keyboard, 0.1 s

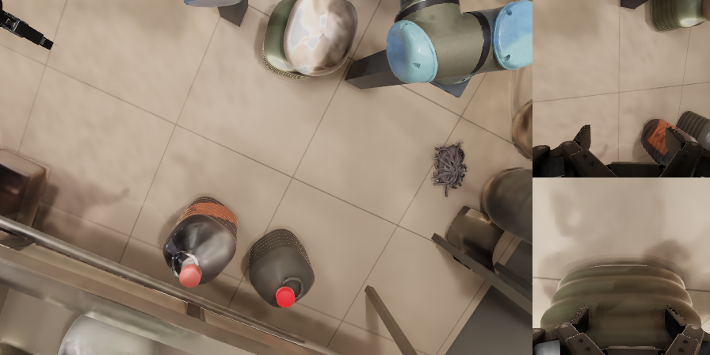R 243 1420 365, -20 80 -56, 94 0 -34, 87. L -523 894 150, 29 89 -34, 83 -42 -38, 87. Camera 1531, 4 97 -22, 100 -5 0

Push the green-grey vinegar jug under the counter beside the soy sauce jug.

-
